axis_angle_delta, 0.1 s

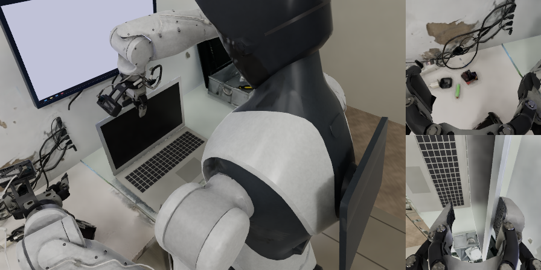R 489 -12 250, 20 -1 -98, 98 -3 20, 59. L 459 346 221, 93 -24 -28, -26 -97 -2, 120. Camera -137 415 786, 46 -58 -67, -78 -62 0

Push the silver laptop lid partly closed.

right position: -3.1 0.1 -0.3; rotation: 0.06 1.00 0.07 2.3; gripper: 5.8
